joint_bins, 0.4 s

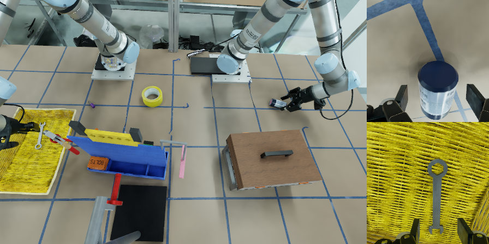R joints 56 -63 94 -109 -103 -46, 509 -633 76, -31 -6 -95, 21 -98 -1, 51. L joints -28 -108 -116 -75 86 -6, 299 624 35, -18 -47 -87, 94 -35 0, 74. Camera 860 13 813, -48 5 -87, 1 100 5

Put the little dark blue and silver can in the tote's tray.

128 128 128 128 128 128 146 128 127 127 130 128 128 217
